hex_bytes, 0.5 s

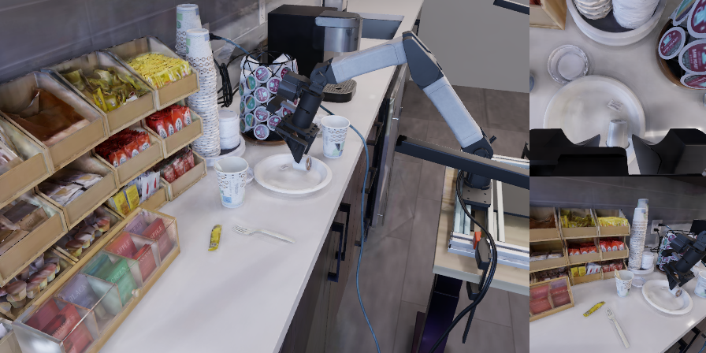R 109 626 1198, -33 94 13, 41 2 91, 61. Camera 681, 0 50 86, 100 0 0

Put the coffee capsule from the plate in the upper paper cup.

8017F580581280E806423
